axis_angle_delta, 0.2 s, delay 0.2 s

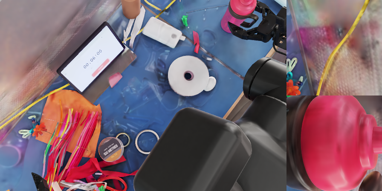R 199 -575 92, 94 1 -34, 1 -100 0, 94. L 386 320 197, 79 -24 -56, -28 -96 0, 103. Camera 146 16 1214, 10 -13 -99, -78 -62 0

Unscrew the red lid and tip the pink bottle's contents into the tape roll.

right position: 0.3 0.1 0.0; rotation: -0.16 0.24 0.96 0.4; gripper: 5.5
